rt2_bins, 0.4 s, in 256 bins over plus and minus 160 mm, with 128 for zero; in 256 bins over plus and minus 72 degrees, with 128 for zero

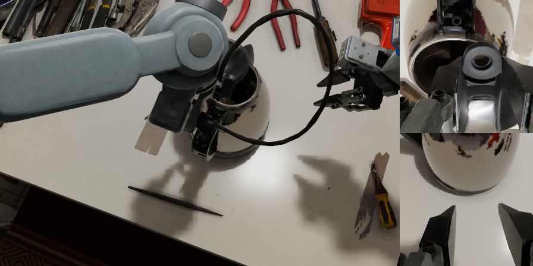R 610 -132 187, 1 59 -81, 100 -1 0, 32. L 572 43 202, 29 -5 -96, 17 99 0, 28. Camera 157 -35 1103, 35 8 -93, 22 -98 0

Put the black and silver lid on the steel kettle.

0 128 128 128 128 128 128 174 123 121 110 128 128 128 255
